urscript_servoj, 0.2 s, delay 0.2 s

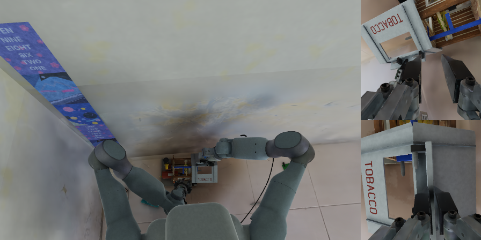R joints 30 55 -111 96 59 -22 -17, 398 -128 186, 2 26 -97, 100 -6 0, 6. L joints -22 -71 107 -131 67 21 68, 289 -8 275, 48 -26 -83, 49 87 1, 22. Camera 64 36 1572, 41 -3 -91, -8 -100 -1
servoj([0.5311, 0.9571, -1.9324, 1.6765, 1.0376, -0.3813, -0.2958]) # right
rq_move(240) # right
servoj([-0.3897, -1.2373, 1.8610, -2.2778, 1.1715, 0.3615, 1.1867]) # left
rq_move(200) # left

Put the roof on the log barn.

servoj([0.5243, 0.9834, -1.9204, 1.6740, 1.0603, -0.3985, -0.2798]) # right
rq_move(255) # right
rq_move(203) # left
